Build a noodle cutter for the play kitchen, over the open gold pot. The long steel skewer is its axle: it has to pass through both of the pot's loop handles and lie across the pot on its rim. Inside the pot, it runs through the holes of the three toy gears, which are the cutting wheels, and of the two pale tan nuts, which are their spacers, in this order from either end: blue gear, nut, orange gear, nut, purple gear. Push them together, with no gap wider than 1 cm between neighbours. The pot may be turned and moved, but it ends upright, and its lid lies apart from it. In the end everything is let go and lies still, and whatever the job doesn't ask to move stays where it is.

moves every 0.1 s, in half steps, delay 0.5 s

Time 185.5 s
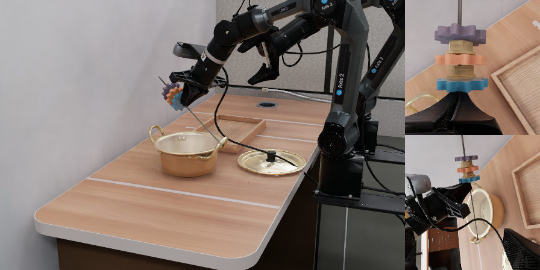C518 R527568590423545454529588538099 L489589577451581533577521561003

L510518433511470488498
L519522432512468485498
L529526437509468484498
L535528441509470482498
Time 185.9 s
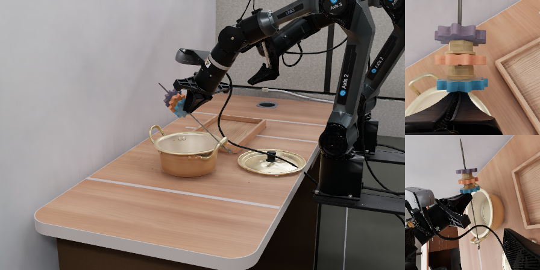C518 R527568590423545454529588538099 L491592569452582531573518566003

L527520461506480487498
L527518469504484488498
L529516473502486487498
L528514477500490489498
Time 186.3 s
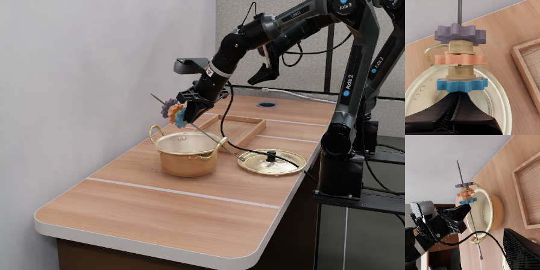C518 R527568590423545454529588538099 L492595558452584527562510578003

L529514479498492488498
L527514480496492489498
L526512483496492489498
L522510484497494491498
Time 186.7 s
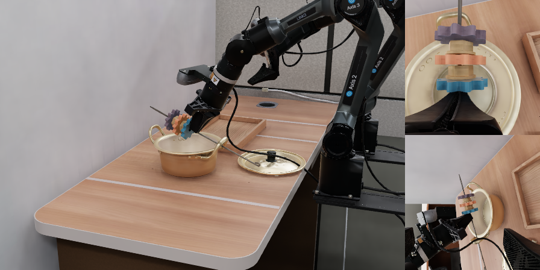C518 R527568590423545454529588538099 L496599552456587524553504585003

L520510485493496487498
L520512485492498484498
L518512485490496482498
L512514487485498476498
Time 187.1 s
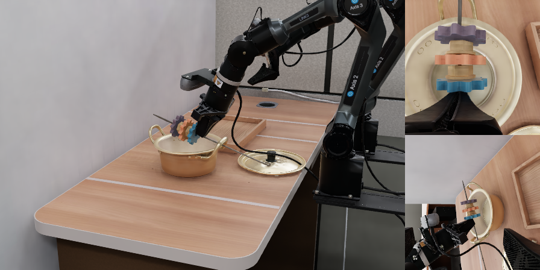C518 R527568590423545454529588538099 L499601549461589522549500587003

L507516489483498470498
L506512492486500477498
L507508495491500486498
L508504497494500494498
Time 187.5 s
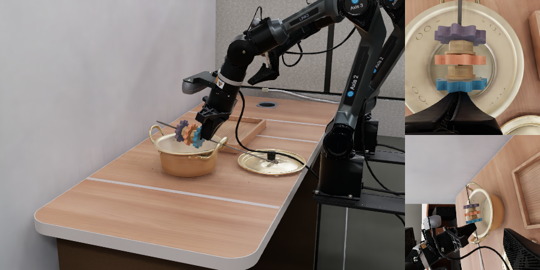C518 R527568590423545454529588538099 L502602547467592519547499588003

L506504498
L504504499
L503504497
L503502497
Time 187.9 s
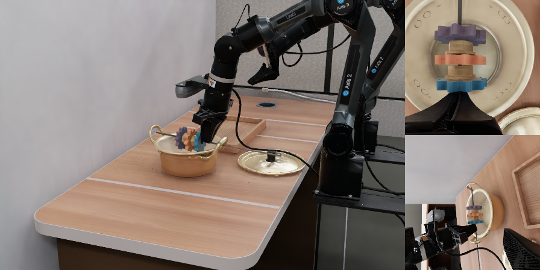C518 R527568590423545454529588538099 L503603546478597513545499589003

hold
hold
hold
hold
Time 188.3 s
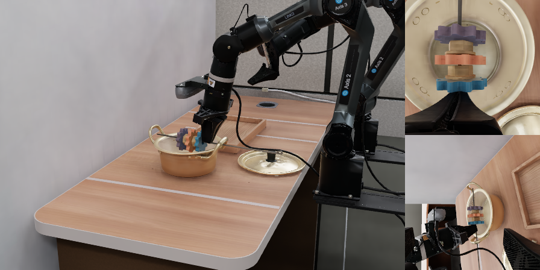C518 R527568590423545454529588538099 L503604546480597511545499589003

L499498503
L499498504501500502498
L485498512
L472498516
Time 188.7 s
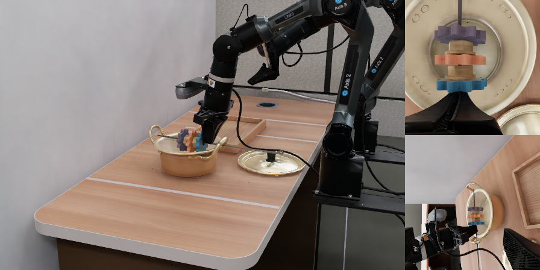C518 R527568590423545454529588538099 L503604545480598510545500589003

L469498515
L473500514
L479500512
L482502510
L484500510
L487500507
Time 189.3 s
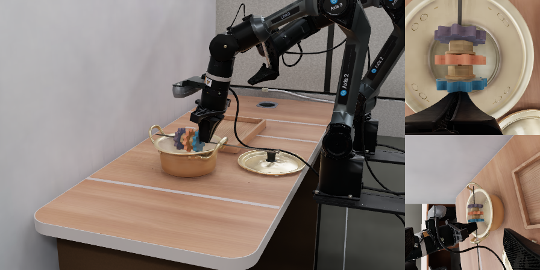C518 R527568590423545454529588538099 L501604547480597511545500589003

L489504506
L489508506
L487510507
L489506504
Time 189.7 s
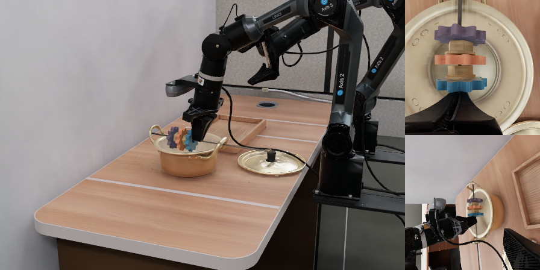C518 R527568590423545454529588538099 L497604549480597511545500589003

L491500503
L494500502
L496500501
L496500501
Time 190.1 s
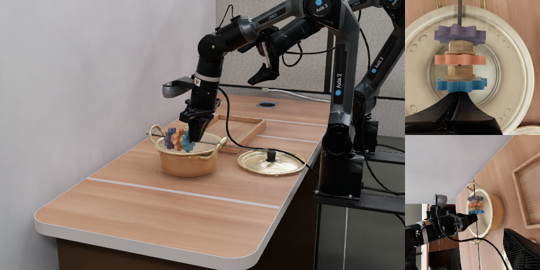C518 R527568590423545454529588538099 L496605550481598510545500589003

L496500501
L496500501
hold
hold
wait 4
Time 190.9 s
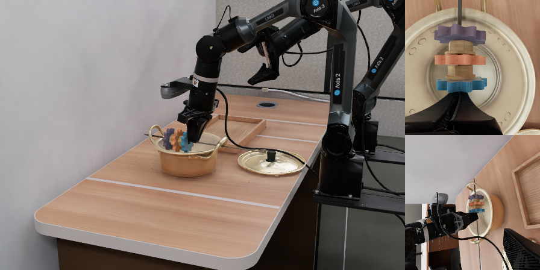C518 R527568590423545454529588538099 L495605551480598510545500589003

L500502500502500499518
L502500499502500499518
L501502497500502500512
L501502497
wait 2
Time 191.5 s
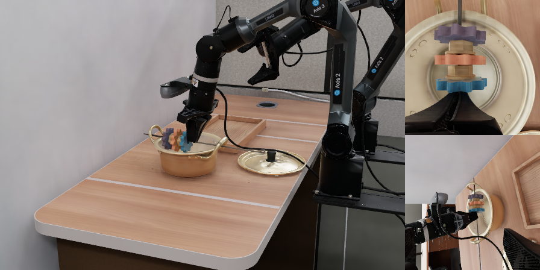C518 R527568590423545454529588538099 L494605551480597510545500589005

L509474495504500505500
L514448493507500513500
L518422491511500519500
L522412490515498524500
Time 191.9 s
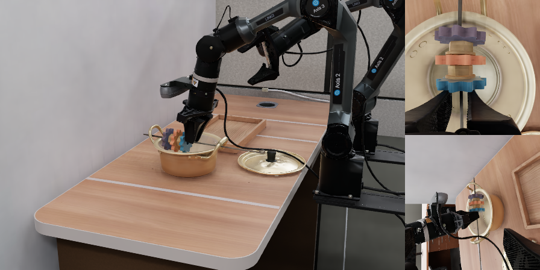C518 R527568590423545454529588538099 L494605551479597511546500589019

L526410491517500526500
L530408489519500529500
L521438495514500521500
L510466499508500510500
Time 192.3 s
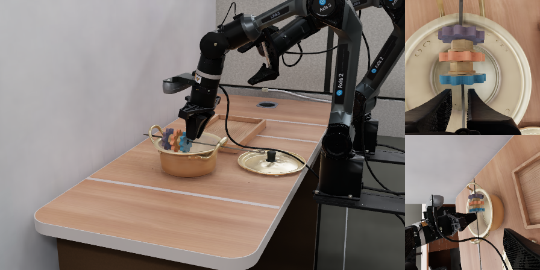C518 R527568590423545454529588538099 L495601550475596512546501589019

L503488501
L501494502
L501494504
L501494504
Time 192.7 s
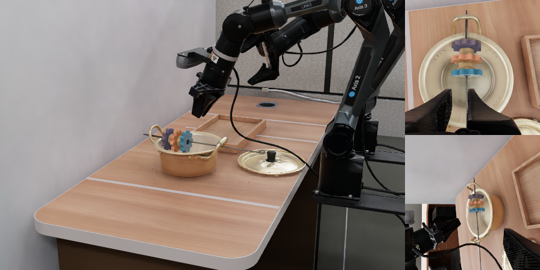C518 R527568590423545454529588538099 L498587548461590520546500589019

L501494502
L501494502
L501496502
hold
hold
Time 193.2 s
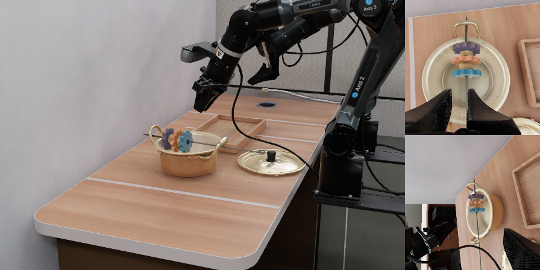C518 R527568590423545454529588538099 L499585548459588522546500589019

hold
hold
hold
hold
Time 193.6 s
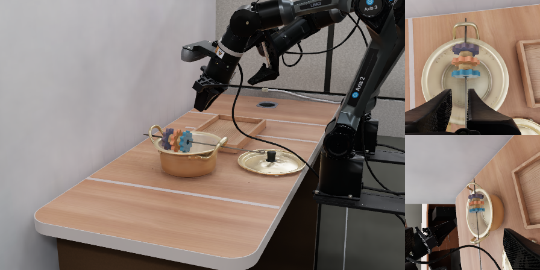C518 R527568590423545454529588538099 L499584548458588522546499589019

hold
hold
hold
hold
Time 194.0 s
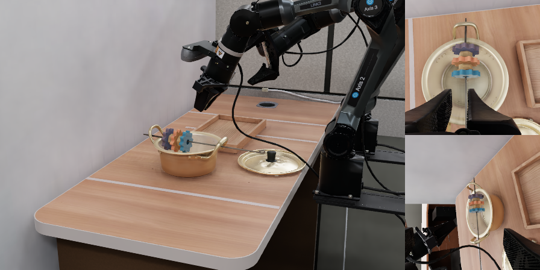C518 R527568590423545454529588538099 L499584548458588522546499589019

hold
hold
hold
hold
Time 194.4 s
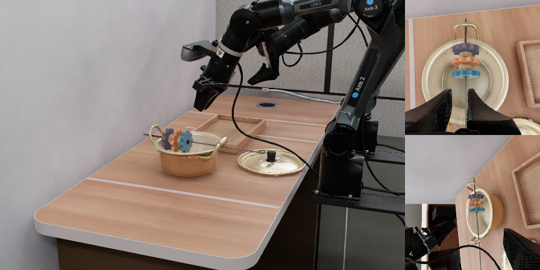C518 R527568590423545454529588538099 L499584548458588522546499589019

done
